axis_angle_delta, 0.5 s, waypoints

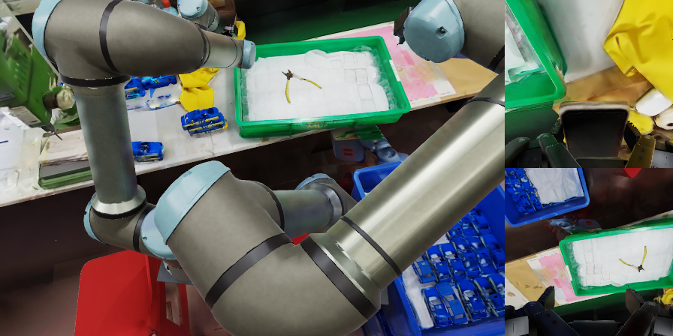R 371 -286 428, 48 -1 -88, 2 100 -1, 88. L 756 230 131, 62 -6 -79, 10 100 0, 75. Camera -194 -17 873, 48 10 -87, 10 -99 -5

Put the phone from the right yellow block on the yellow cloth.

left position: -2.1 0.1 1.8; rotation: -0.18 -0.83 -0.52 4.3; gripper: 3.5
